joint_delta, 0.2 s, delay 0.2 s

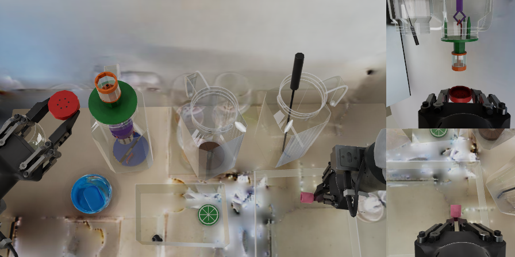R joints -100 -54 23 114 64 -2 -26, 358 -293 42, 3 20 -98, 100 -6 2, 10. L joints 91 -21 -33 -126 122 26 -13, 425 150 340, 68 -69 25, 71 70 0, 43. Camera 115 -36 962, 40 -1 -92, -2 -100 0

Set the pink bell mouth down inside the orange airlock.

R620381587644394474542495 L500500500500500500500486
